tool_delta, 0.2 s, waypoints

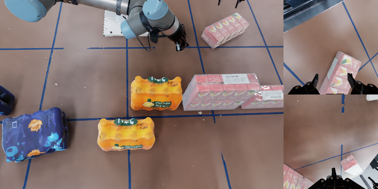R 242 667 577, 60 79 16, 8 -25 96, 0. L 505 676 864, 15 97 -20, 84 -23 -49, 88. Camera 791, 4 90 42, 100 -5 0

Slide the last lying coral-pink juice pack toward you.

R500500500500500500501 L501499509504502440499
